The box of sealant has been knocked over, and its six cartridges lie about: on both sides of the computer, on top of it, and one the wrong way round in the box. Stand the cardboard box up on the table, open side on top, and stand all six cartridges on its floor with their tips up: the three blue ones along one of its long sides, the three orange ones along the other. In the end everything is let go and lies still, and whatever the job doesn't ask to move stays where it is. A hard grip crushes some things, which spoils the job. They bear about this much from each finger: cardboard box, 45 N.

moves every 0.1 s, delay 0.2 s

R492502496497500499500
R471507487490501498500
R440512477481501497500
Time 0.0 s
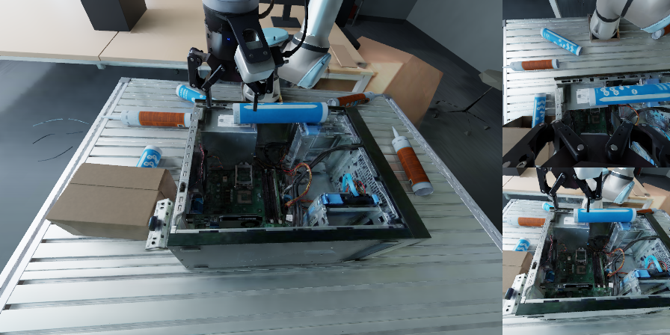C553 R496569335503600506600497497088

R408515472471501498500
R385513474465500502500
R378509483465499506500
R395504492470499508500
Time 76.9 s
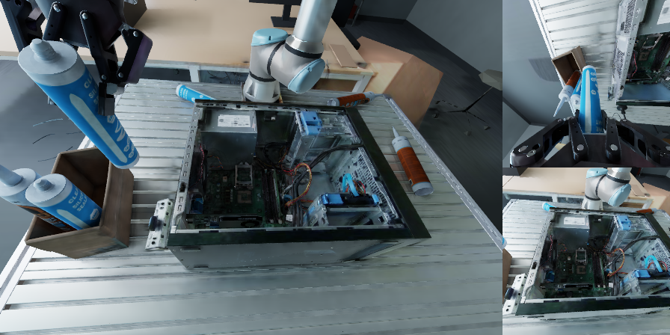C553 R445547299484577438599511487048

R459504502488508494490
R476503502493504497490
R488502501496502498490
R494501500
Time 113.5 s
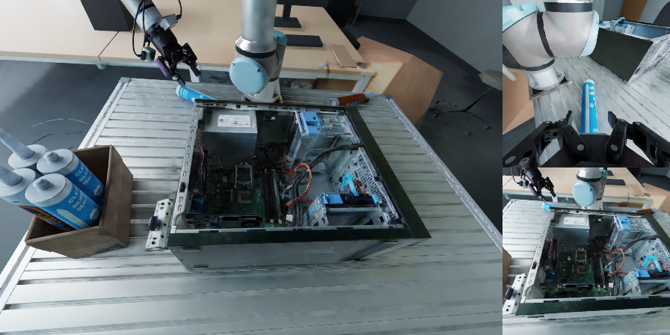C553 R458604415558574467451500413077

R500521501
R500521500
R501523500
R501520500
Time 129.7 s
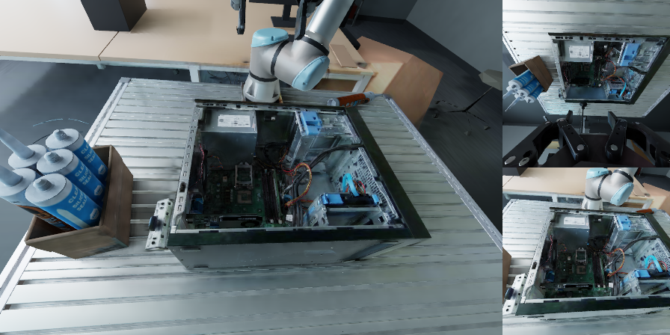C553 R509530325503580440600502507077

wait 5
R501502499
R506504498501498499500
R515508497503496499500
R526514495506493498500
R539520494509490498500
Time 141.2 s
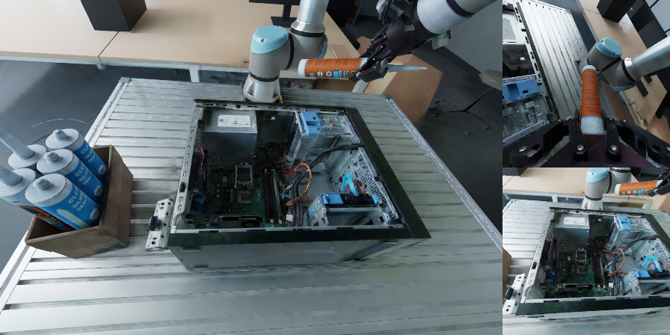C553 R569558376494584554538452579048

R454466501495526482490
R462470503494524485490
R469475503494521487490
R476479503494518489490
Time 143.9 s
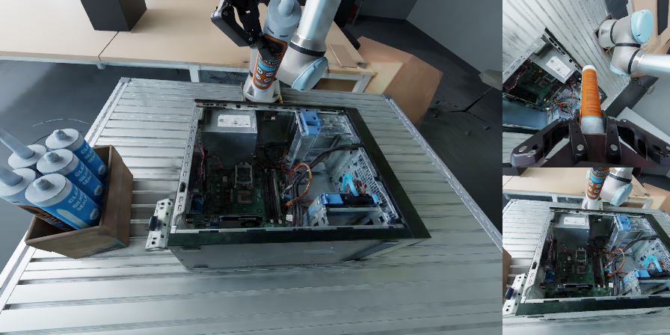C553 R507537335562578500556456571048

R363497467475513499490
R394498478480510500490
R365499485476513502490
R396500492482510502490
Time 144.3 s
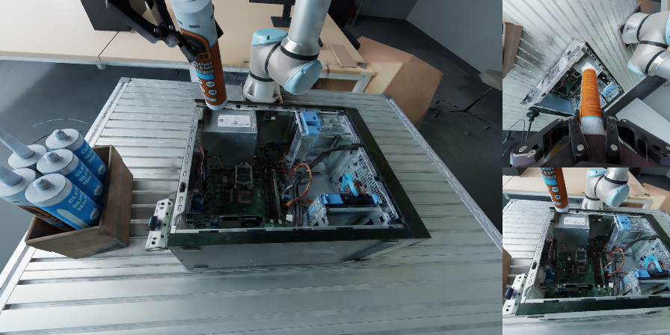C553 R479536326563575479562468572048

R375501500479511504490
R368502509478512506490
R393502510482510505490
R399503515484509506490
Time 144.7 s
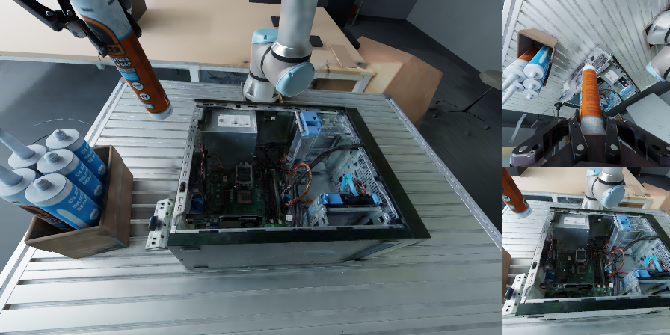C553 R451536324559571461569482570048

R422503514488507505490
R445502511492505504490
R465501507495503503490
R481501504497502502490
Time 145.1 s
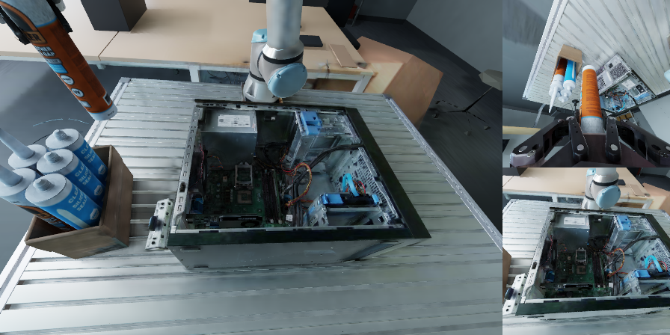C553 R428537327552568448575493566048

R490500502
R495500501
R497500500
hold
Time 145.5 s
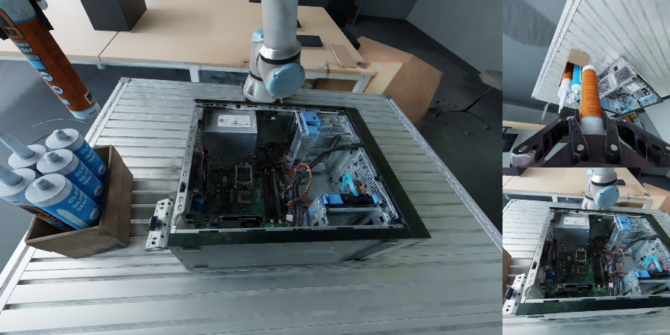C553 R424537329550567445576496565048

hold
hold
R502500499
R502500499
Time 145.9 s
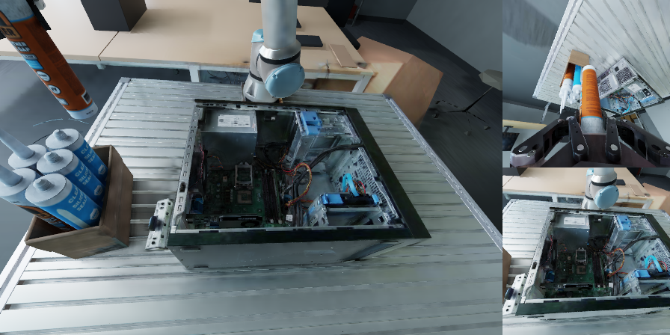C553 R423537328550567445576497565048

R502500499
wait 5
R491511485499497501490
R476533455498491502490
R469546438497488503490
R472542444497489502490
R481531459498492502490
R489519476499496501490
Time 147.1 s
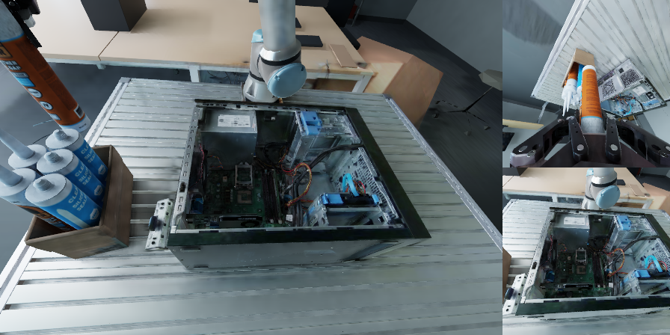C553 R418544319553567448571499570048

R494510487
R497505494
R498502497
R498501498
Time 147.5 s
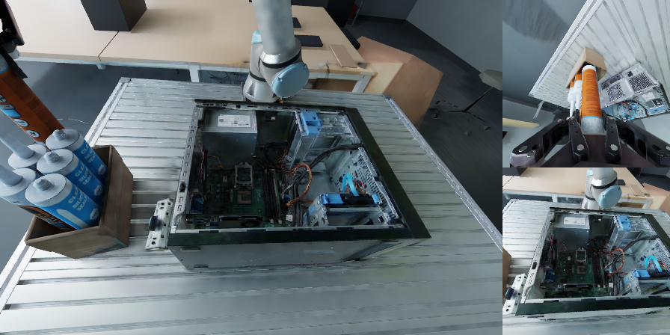C553 R416548313554567449569500573048

hold
hold
hold
hold
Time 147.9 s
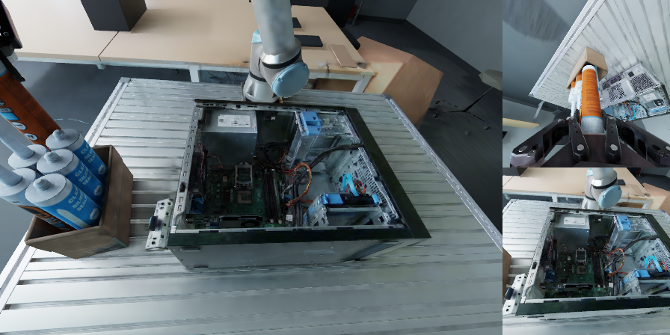C553 R416549312554567449569500573048

hold
R505501497
R509502493
R511503491
R510508492
R507513495
R504518497
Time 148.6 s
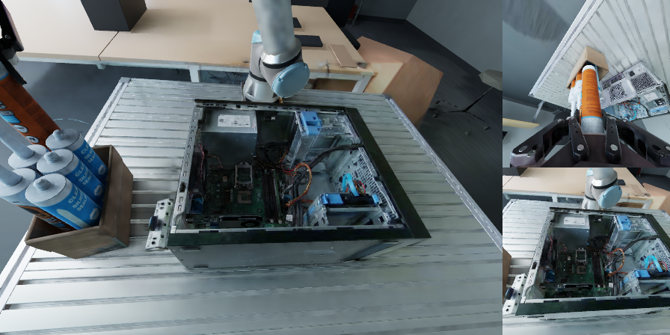C553 R417549311554567449569500572048

R503521498
R502521499
R502523499
R501524500
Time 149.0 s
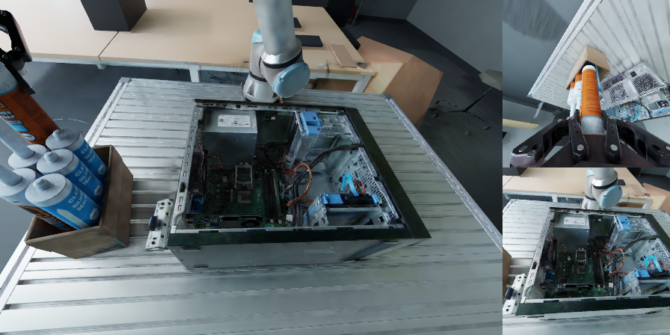C553 R418553310554567449569500572048

R501525500
R501526499
R500526499
R500526499
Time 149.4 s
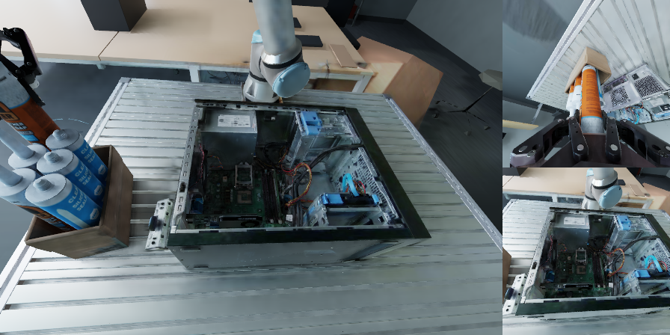C553 R418559310554567449569500572048

R501521499
R501521500
R501522500
R501523500
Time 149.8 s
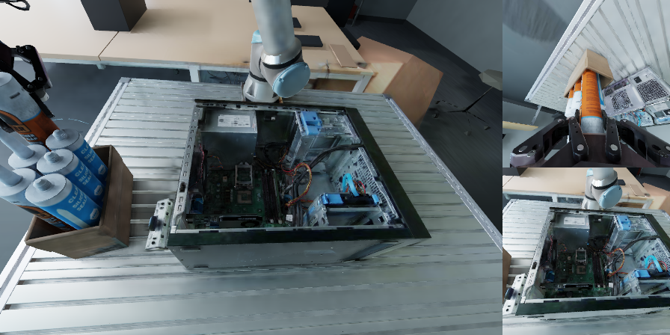C553 R418564310554567449569500572048

R501525499
R500526499
R500526499
R501521499
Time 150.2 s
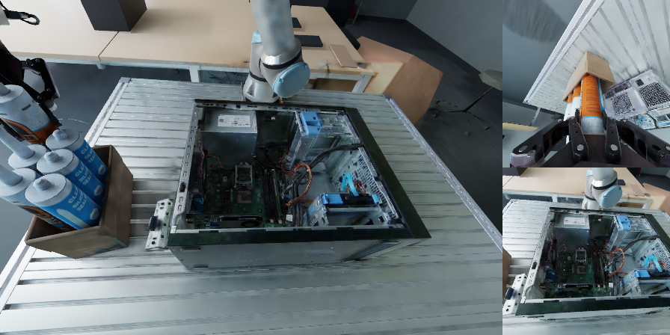C553 R418570310554567449569500572048

R501521499
R500521499
R500523498
R500523498
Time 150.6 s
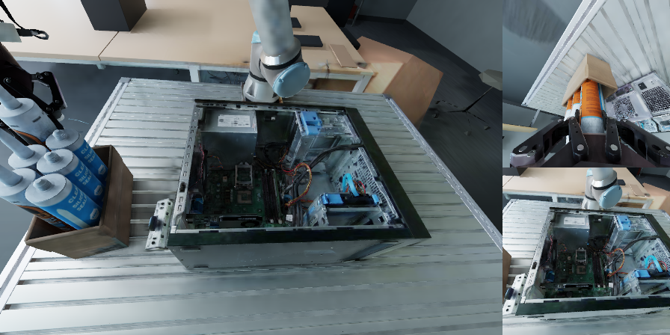C553 R418575310554567449569500572048

R500523498
R500523499
R501519499
R501516500
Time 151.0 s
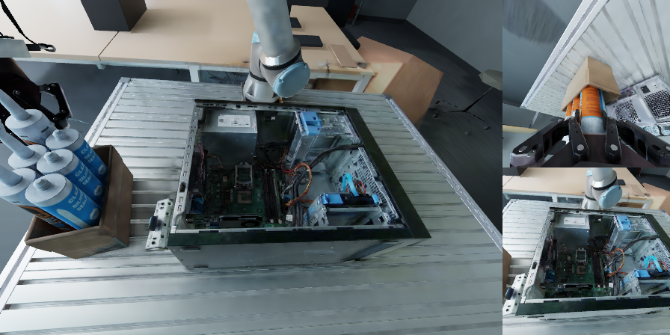C553 R417580309554567449569500572048

R501512500
R501509500
R501507500500499500529
R501505500500499500529
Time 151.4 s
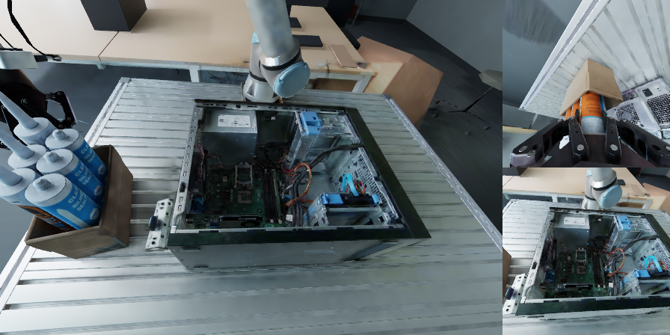C553 R417583309554567449569500572048

R501504500500499500529
R501503500500500500529
R498498503500500500525
R494494506500500500509
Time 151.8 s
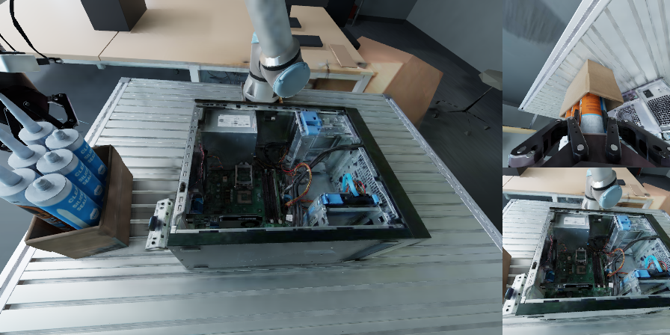C553 R417584309554567449569500573067

R491490510
R488486512
R487484513
R487483513
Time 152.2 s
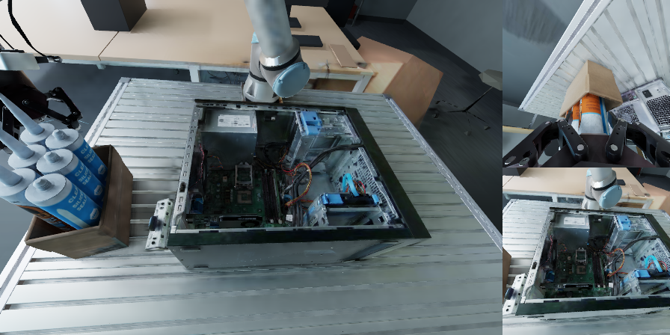C553 R416583311554567449569500573077

R487482513
R487481513
R486481513
R486481513
